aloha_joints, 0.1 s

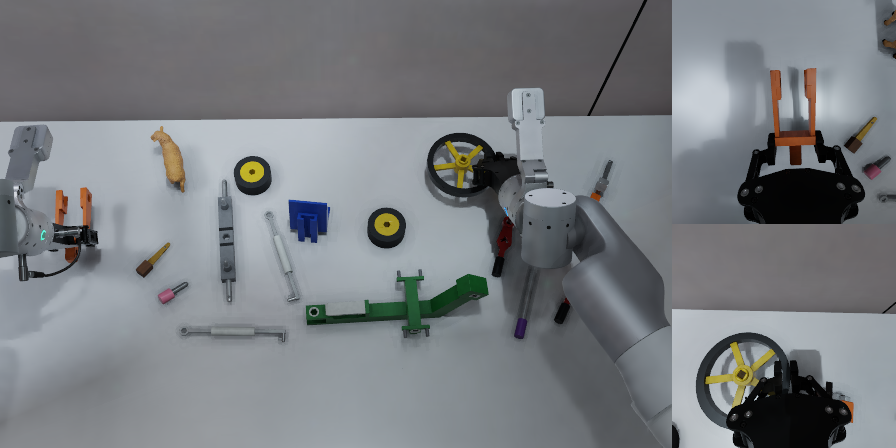R joints 55 19 -57 -55 70 32 -28, 704 -148 56, 76 7 -65, 9 -100 0, 10. L joints -77 55 88 -57 -106 57 15, 565 454 62, 35 0 -94, 12 -99 5, 44. Camera 110 81 1052, 44 0 -90, 1 -100 0
[-1.351, 0.962, 1.530, -0.990, -1.844, 1.000, 0.264, 0.62, 0.969, 0.329, -0.996, -0.964, 1.228, 0.555, -0.486, 0.14]

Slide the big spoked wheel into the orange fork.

[-1.329, 1.059, 1.503, -1.173, -1.926, 0.972, 0.323, 0.00, 0.969, 0.329, -0.996, -0.964, 1.228, 0.555, -0.486, 0.00]
